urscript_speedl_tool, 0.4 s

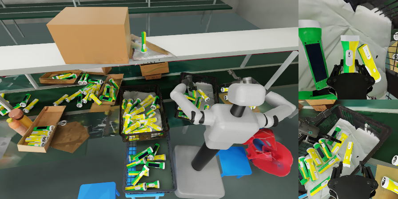R 707 976 1072, -51 67 55, 83 21 51, 50. L 512 1145 1168, 46 84 28, 89 -44 -13, 33. Camera 1195, 1 74 67, 100 -1 0

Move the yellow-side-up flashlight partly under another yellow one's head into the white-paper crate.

speedl(in_tool([0.000, 0.000, 0.000, 0.00, 0.00, 0.00]), a=5) # right
rq_move(77) # right
speedl(in_tool([0.000, -0.002, 0.001, 0.01, 0.00, 0.01]), a=5) # left
rq_move(255) # left
